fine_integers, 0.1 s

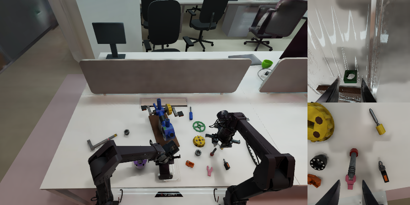R 254 -287 113, -5 2 -100, -26 -97 -1, 29. L 214 1 27, 26 -19 -95, 0 98 -19, 27. Camera -120 72 890, 67 0 -74, -1 -100 0
25416,-28701,11320,-30970,4061,751,2920,21361,122,2714,-405,28686,-2819,2670

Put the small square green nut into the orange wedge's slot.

25427,-28693,11321,-30969,4071,759,2990,21378,94,2719,-407,28678,-2835,2262
